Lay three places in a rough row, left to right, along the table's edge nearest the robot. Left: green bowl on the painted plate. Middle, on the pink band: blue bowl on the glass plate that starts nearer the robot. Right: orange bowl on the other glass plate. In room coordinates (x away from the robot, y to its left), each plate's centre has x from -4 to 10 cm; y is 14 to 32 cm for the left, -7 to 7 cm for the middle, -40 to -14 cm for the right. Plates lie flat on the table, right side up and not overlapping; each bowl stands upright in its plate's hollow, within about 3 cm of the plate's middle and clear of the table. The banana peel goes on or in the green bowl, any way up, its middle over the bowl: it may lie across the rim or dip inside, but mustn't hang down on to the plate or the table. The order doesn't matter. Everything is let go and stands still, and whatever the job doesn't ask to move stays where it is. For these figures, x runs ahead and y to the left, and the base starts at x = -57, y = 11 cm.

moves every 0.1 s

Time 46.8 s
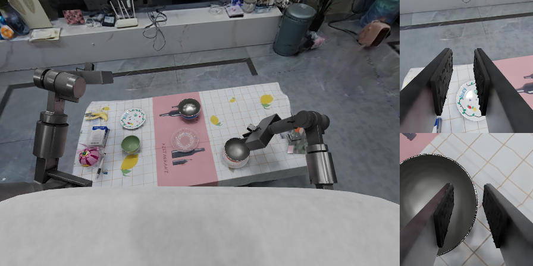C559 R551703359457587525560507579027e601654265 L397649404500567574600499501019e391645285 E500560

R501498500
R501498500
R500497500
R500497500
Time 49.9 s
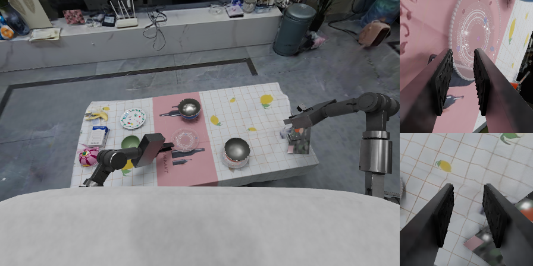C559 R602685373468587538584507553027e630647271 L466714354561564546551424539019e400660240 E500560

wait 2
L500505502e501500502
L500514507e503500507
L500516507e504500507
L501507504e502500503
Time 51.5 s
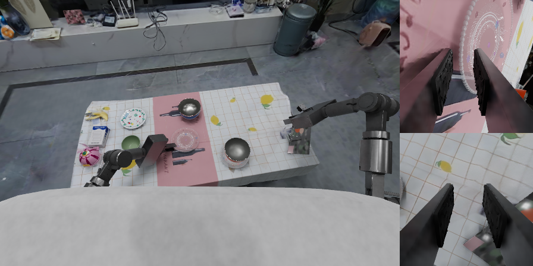C559 R602685373468587538584507553027e630647271 L468721357561564547551423539018e403660243 E500560

L505501503e496500505
L504500502e494500504
L501500501500500500481
L500501501500500500481
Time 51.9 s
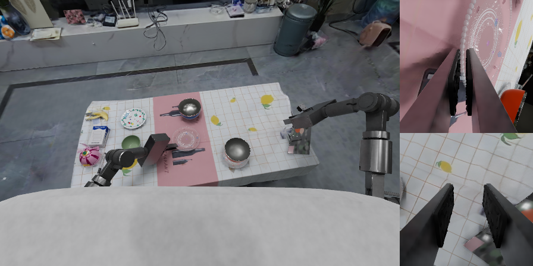C559 R602685373468587538584507553027e630647271 L470720358561564547550423539004e402660244 E500560

hold
hold
hold
L500495499
L500489500
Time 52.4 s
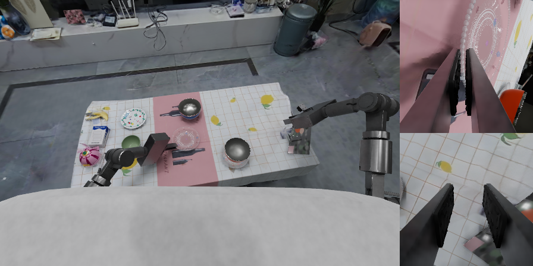C559 R602685373468587538584507553027e630647271 L470719358561564547551423539004e402660245 E500560

L500487500
L500487500
L500492500
L500492500
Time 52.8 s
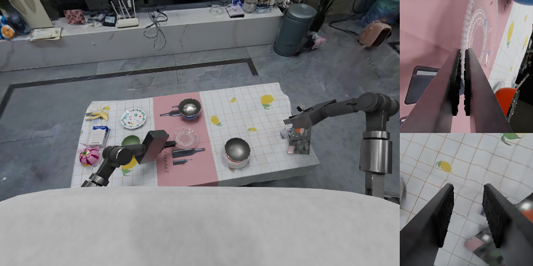C559 R602685373468587538584507553027e630647271 L469714358561564547551423539003e402660244 E500560

L500488500e494501500
L500486500e493501501
L500487500
L500492500
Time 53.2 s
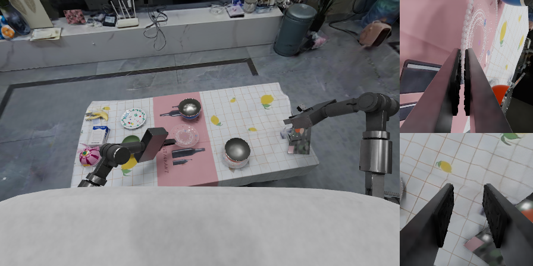C559 R602685373468587538584507553027e630647271 L470709358561564547551423539003e401660244 E500560

L500498500
hold
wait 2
L500501492500502500498e500501495
L498504471499507500498e499502483
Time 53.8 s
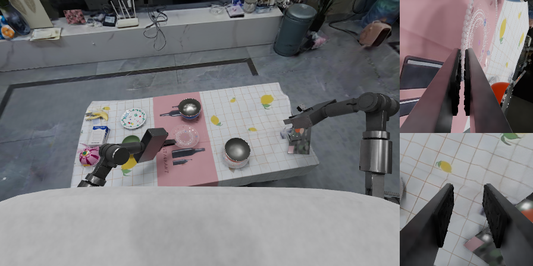C559 R602685373468587538584507553027e630647271 L470708357561564546552423538003e401660244 E500560

L497505449498513500498e497502472
L496503439499515500498e496501467
L497500444500514499498e497501468
L498499462500510499498e498500479
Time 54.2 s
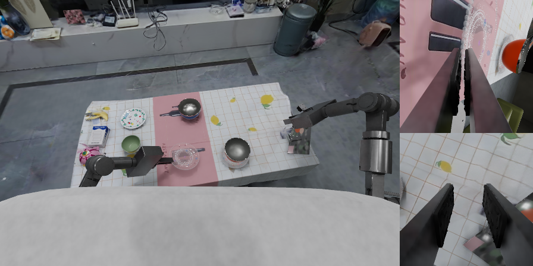C559 R602685373468587538584507553027e630647271 L468709331570565530559424526003e400660231 E500560

L499499486500503499498e499500492
L500500498
hold
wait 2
L500506500
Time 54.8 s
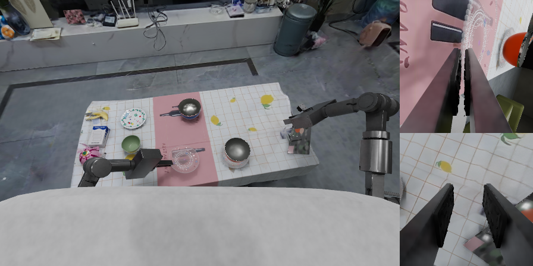C559 R602685373468587538584507553027e630647271 L468709330571564530559423525003e399660229 E500560

L500512500
L500514500500501501498
L500514500
L500514499
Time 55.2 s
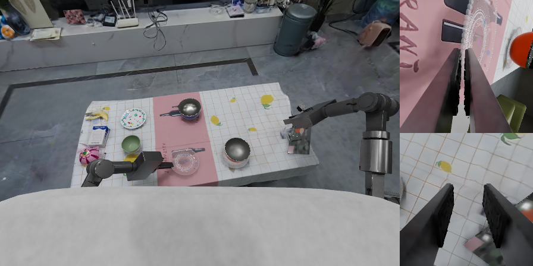C559 R602685373468587538584507553027e630647271 L468715329571564529560423524003e399660229 E500560

L500512500
L500511500
L500509500
L499507500
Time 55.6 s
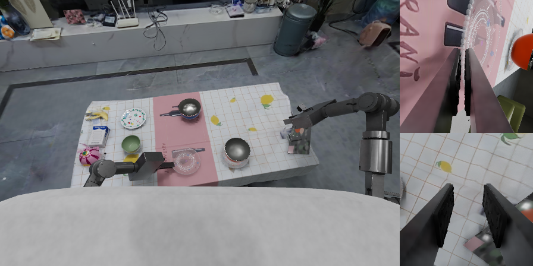C559 R602685373468587538584507553027e630647271 L469717330571563530559423524003e399660230 E500560

L499507499
L499505499500500500514
L499502500500500500512
hold
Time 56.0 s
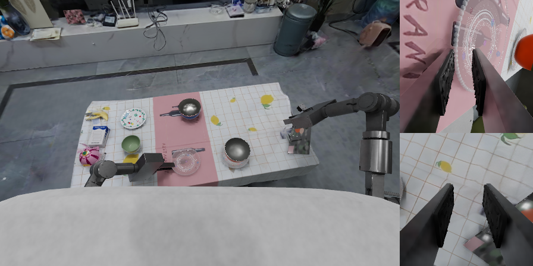C559 R602685373468587538584507553027e630647271 L468719330571564529559423524016e399660230 E500560

hold
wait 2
L496497498
L492493496
L491494496
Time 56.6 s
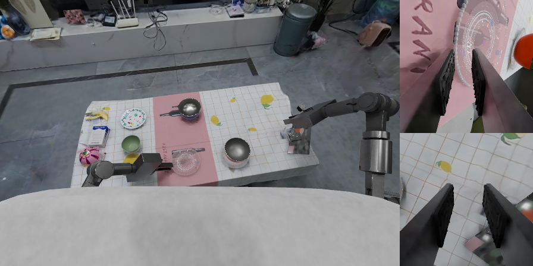C559 R602685373468587538584507553027e630647271 L466718329571564529559423524015e397660229 E500560

L495492498
L499488500
L500490500
L500496500
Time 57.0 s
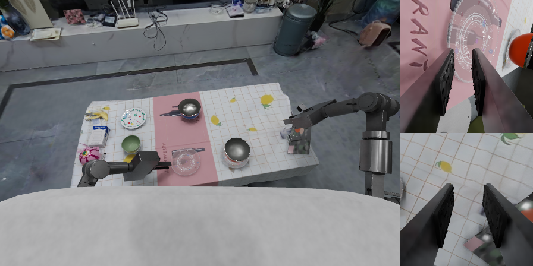C559 R602685373468587538584507553027e630647271 L465714329571564529559423524015e397660228 E500560

hold
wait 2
L495500506500498501500e499501502
L483498522499493502500e496501511
L469495542498487503500e492500521
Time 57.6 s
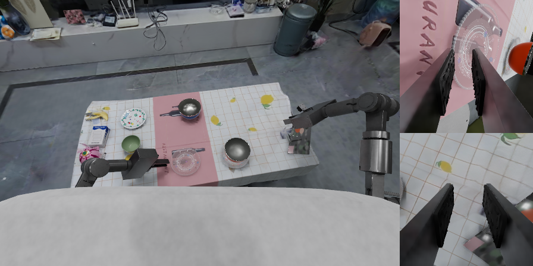C559 R602685373468587538584507553027e630647271 L460713335567566533558425531015e396660231 E500560

L457489558498482504500e490500529
L450482566498479504500e489498533
L448477566499478502500e488497534
L452475560501480501500e489496530
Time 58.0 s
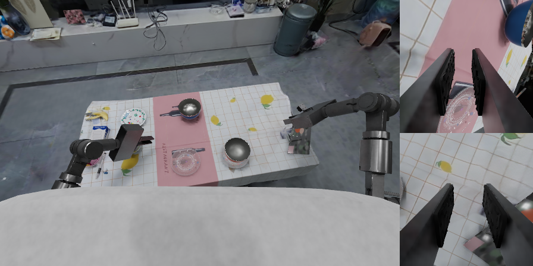C559 R602685373468587538584507553027e630647271 L439705362551570550548428551015e391659244 E500560

L461477547502484501500e491496524
L476484528501490500500e495498514
L492494510501497500500e498499506
L499499502
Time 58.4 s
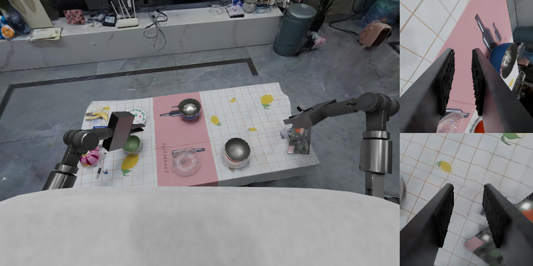C559 R602685373468587538584507553027e630647271 L431699372545569557541427555015e389658249 E500560

hold
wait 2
L494504503500498500500e496500500
L479514509500494499500e486499498
L460523514502489499500e475497495
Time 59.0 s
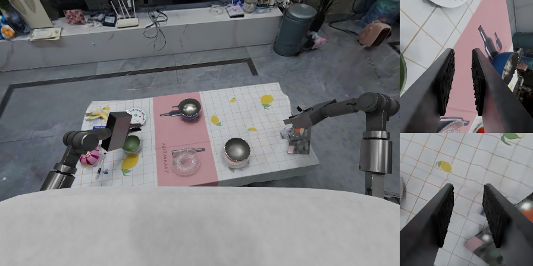C559 R602685373468587538584507553027e630647271 L427702375542568559539427556015e386657249 E500560

L446526516503487499500e468495492
L441525514503487499500e467493494
L447520511503488499500e471493494
L465512505502493500500e482496496
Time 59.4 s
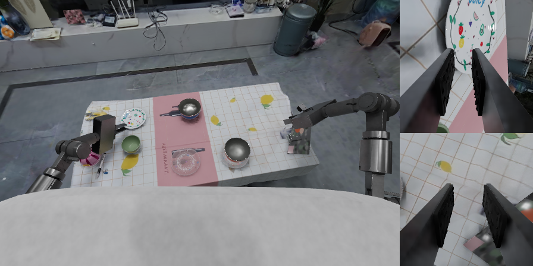C559 R602685373468587538584507553027e630647271 L401712381530565570525424559015e373655247 E500560

L486504501e493499498
L498501500
hold
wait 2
L502506503e503501503
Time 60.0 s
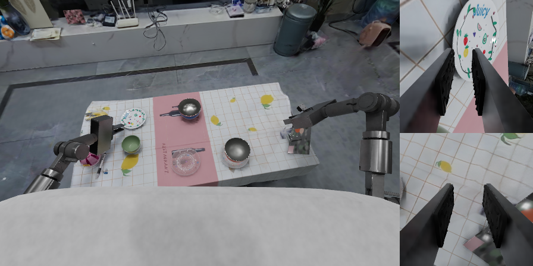C559 R602685373468587538584507553027e630647271 L399714381529564571525424560015e372654247 E500560

L506517509e510502510
L508519509e512503510
L505507505e507502505
hold
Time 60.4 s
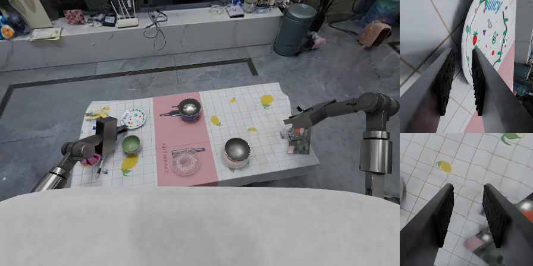C559 R602685373468587538584507553027e630647271 L402719383529565571525424560015e375655249 E500560

hold
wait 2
L499505502
L497509504
L499506504
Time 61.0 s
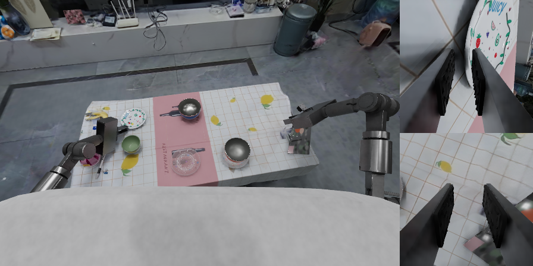C559 R602685373468587538584507553027e630647271 L401721384529565571524424560015e375655250 E500560

L501502504
L502501505
L503501507
L503501507
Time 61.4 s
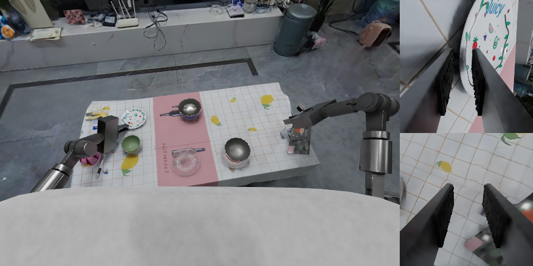C559 R602685373468587538584507553027e630647271 L402721387529564571524424560015e375654253 E500560

L502500505
L501500503501500500485
L500500501501500500485
hold
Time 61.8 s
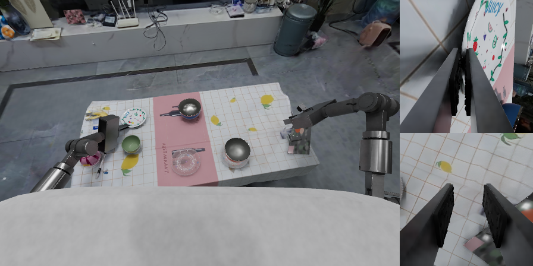C559 R602685373468587538584507553027e630647271 L402721388529564571525423559003e376654254 E500560

hold
hold
L500495500
L500489500
L500487500
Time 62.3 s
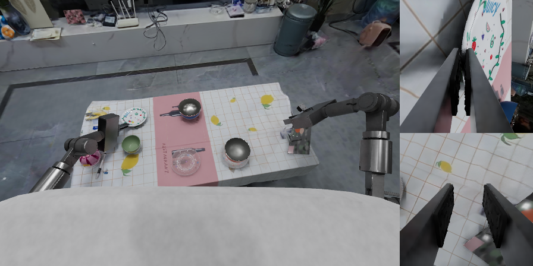C559 R602685373468587538584507553027e630647271 L403718388529564571525423559003e376654254 E500560

L500487500
L500487500
L500491500
L500491500
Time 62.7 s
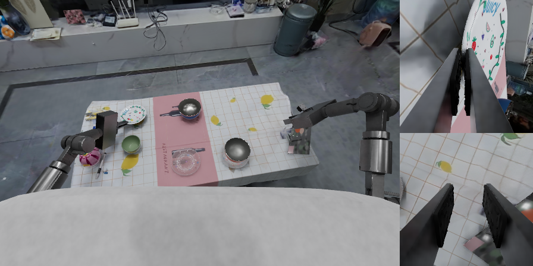C559 R602685373468587538584507553027e630647271 L403713388530564571524423559003e376654253 E500560

L500488500
L500487500
L499487500
L499487500
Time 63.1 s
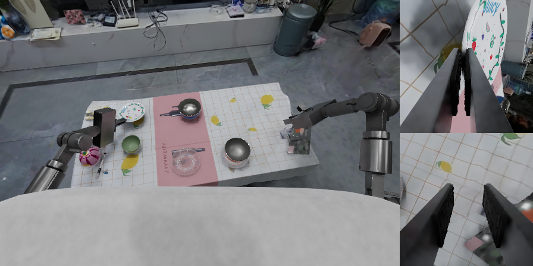C559 R602685373468587538584507553027e630647271 L403707388530564571524423559003e375654253 E500560

L500491500
L500491500
L500488500
L499486500
